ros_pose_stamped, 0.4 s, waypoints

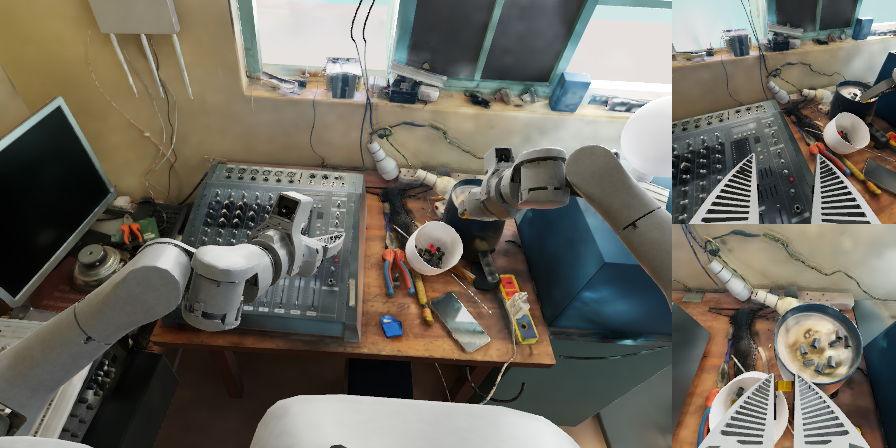R 678 -258 194, 56 2 -83, 4 -100 0, 21. L 519 71 280, 76 -31 -57, -38 -92 -1, 69. Camera 1 36 888, 66 1 -75, 5 -100 3
right_pose: {position: {x: 0.6785, y: -0.2583, z: 0.1935}, orientation: {x: -0.956, y: -0.018, z: -0.292, w: 0.006}}
right_gripper: {position: 0.0213}
left_pose: {position: {x: 0.5194, y: 0.0707, z: 0.2798}, orientation: {x: 0.870, y: -0.174, z: 0.454, w: 0.087}}
left_gripper: {position: 0.0690}

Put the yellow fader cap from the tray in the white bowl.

right_pose: {position: {x: 0.6475, y: -0.2197, z: 0.1595}, orientation: {x: -0.948, y: -0.046, z: -0.314, w: 0.017}}
right_gripper: {position: 0.0106}
left_pose: {position: {x: 0.5194, y: 0.0707, z: 0.2798}, orientation: {x: 0.870, y: -0.173, z: 0.454, w: 0.086}}
left_gripper: {position: 0.0700}
